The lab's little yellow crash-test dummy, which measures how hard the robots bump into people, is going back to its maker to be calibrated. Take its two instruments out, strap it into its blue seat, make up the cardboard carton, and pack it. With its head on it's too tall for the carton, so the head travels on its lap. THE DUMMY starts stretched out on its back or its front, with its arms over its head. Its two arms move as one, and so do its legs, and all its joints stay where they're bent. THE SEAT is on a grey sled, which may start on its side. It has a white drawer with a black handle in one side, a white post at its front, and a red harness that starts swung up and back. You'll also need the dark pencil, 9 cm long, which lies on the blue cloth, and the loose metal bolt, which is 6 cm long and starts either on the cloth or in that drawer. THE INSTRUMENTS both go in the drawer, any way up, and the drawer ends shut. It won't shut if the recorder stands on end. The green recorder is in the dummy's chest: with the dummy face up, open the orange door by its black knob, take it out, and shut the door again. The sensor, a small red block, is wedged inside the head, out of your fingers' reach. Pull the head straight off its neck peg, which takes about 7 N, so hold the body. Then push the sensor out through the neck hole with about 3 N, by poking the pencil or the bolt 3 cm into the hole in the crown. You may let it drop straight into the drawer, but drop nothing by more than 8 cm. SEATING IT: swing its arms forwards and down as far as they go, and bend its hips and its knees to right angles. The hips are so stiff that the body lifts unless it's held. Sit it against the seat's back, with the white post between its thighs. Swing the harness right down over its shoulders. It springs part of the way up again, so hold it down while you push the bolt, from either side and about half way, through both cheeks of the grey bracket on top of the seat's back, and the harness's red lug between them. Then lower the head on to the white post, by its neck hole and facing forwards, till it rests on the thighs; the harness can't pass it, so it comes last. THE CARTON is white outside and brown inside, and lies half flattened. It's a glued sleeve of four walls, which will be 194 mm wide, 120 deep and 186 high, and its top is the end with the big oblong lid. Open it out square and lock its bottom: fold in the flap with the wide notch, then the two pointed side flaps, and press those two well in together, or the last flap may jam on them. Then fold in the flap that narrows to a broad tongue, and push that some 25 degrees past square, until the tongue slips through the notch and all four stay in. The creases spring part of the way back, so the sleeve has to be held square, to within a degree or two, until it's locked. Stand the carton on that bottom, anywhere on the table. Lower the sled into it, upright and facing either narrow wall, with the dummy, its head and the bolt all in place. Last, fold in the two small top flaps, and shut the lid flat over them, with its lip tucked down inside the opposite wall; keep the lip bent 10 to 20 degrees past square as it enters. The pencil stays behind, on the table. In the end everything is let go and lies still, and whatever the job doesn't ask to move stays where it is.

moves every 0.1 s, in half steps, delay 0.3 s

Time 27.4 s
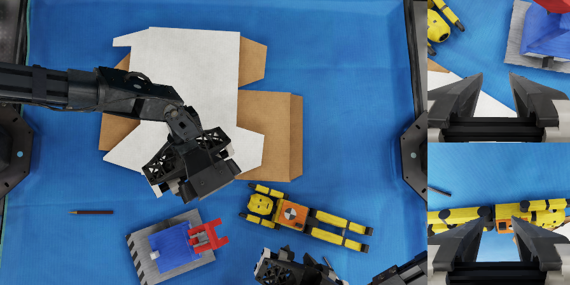C578 R543682235513590541408495538031 L498676262520583447413490452030

R508502512520496490500 L456512483494504496500
R507502510518496491500 L464512484496504497500
R507502510518496491500 L465514483496504497500
R505500506516496492500 L464516484496506497500
R505500506513496494500 L469512486
